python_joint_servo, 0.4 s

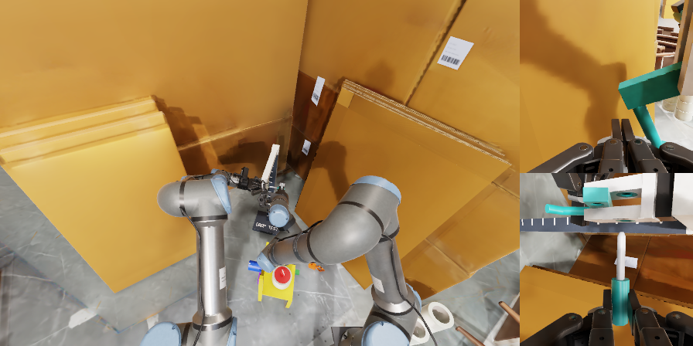R joints -41 -123 -121 16 43 -52, 644 -72 722, 86 -13 -49, 49 -8 87, 15. L joints -84 -146 -74 -85 18 126, 722 -5 633, -8 -96 -25, -100 9 -1, 3. Camera -73 52 1576, 70 -1 -72, 0 -100 2
right.servo_j([-0.717, -2.139, -2.104, 0.283, 0.753, -0.913])
right.gripper.move(0.015)
left.servo_j([-1.471, -2.551, -1.292, -1.478, 0.314, 2.194])
left.gripper.move(0.003)

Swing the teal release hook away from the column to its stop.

right.servo_j([-0.727, -2.145, -2.089, 0.280, 0.758, -0.923])
right.gripper.move(0.000)
left.servo_j([-1.451, -2.498, -1.431, -1.442, 0.326, 2.245])
left.gripper.move(0.004)
